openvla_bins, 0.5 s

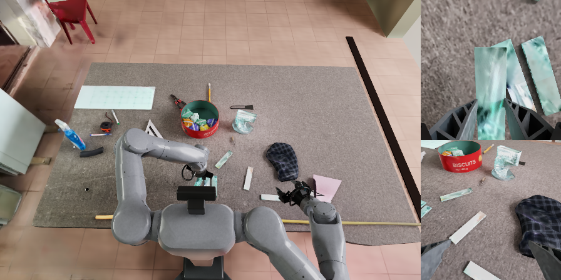R 350 212 1148, -33 -34 88, 92 -32 22, 82. L -56 209 1308, -1 50 86, 92 34 -18, 27. Camera 1303, 1 -50 -86

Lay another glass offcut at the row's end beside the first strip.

128 128 128 128 128 128 253 177 142 130 128 108 96 46
